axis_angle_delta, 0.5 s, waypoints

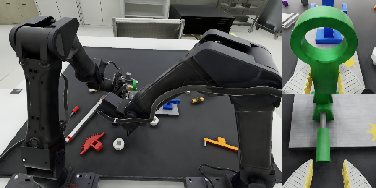R 264 58 47, 73 -3 -68, -2 -100 2, 28. L 359 65 91, 3 -97 -26, -100 -3 -2, 22. Camera -155 38 522, 76 -1 -65, 2 -100 4

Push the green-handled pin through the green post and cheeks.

right position: -0.3 0.2 -0.3; rotation: 0.25 0.81 0.53 1.9; gripper: 2.8
left rotation: 0.82 -0.48 -0.30 0.1; gripper: 2.0
